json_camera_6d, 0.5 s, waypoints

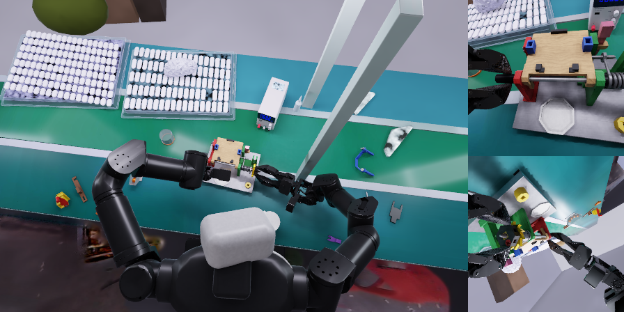R 106 70 1341, -89 -37 28, 11 -76 -65, 40. L -133 16 1356, 4 -18 98, -19 96 19, 18. Camera 1389, 0 -34 -94
{"right": {"position": [0.106, 0.070, 1.341], "rotation": [-0.450, 0.542, -0.710, 0.106, -0.757, -0.645], "gripper": 0.040}, "left": {"position": [-0.133, 0.016, 1.356], "rotation": [0.982, 0.189, -0.001, -0.185, 0.965, 0.188], "gripper": 0.018}}

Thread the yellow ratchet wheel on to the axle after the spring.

{"right": {"position": [0.098, 0.068, 1.342], "rotation": [-0.455, 0.547, -0.703, 0.114, -0.747, -0.655], "gripper": 0.000}, "left": {"position": [-0.134, 0.016, 1.356], "rotation": [0.982, 0.187, 0.003, -0.184, 0.965, 0.187], "gripper": 0.000}}
